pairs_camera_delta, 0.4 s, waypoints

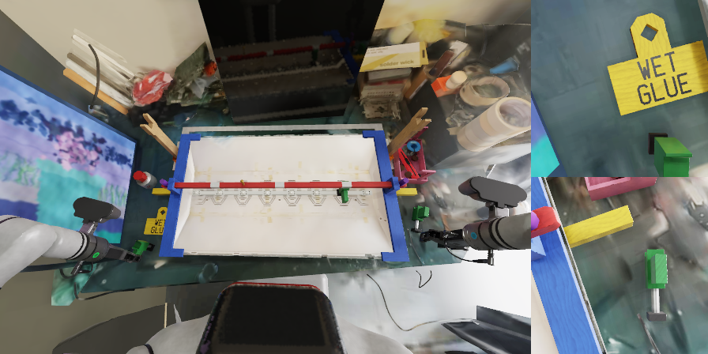R 456 175 595, 6 34 94, 94 30 -17, 40. L -401 235 657, 3 43 90, 95 28 -16, 36. Camera 750, -6 -35 -94

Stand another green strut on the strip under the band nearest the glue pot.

R: position x=+0 y=+0 z=+0 rotation rx=-0.1 ry=+0.0 rz=+0.1 grip=+1 | L: position x=+1 y=+5 z=+16 rotation rx=+0.5 ry=+0.5 rz=-0.1 grip=-36
